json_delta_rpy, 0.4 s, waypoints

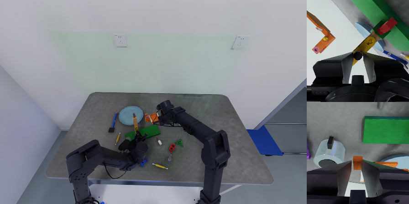R 440 -95 144, 45 19 -87, -38 92 0, 16. L 356 71 111, 96 12 -24, -26 65 -71, 16. Camera -75 -39 849, 70 1 -71, 2 -100 0

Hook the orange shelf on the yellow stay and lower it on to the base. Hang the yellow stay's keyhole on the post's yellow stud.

{"right": {"position": {"x": 0.0, "y": 0.1, "z": 0.2}, "grip": 0.00}, "left": {"position": {"x": 9.3, "y": 2.8, "z": 0.0}, "rotation": {"roll": -0.3, "pitch": 0.0, "yaw": 0.0}, "grip": 0.00}}
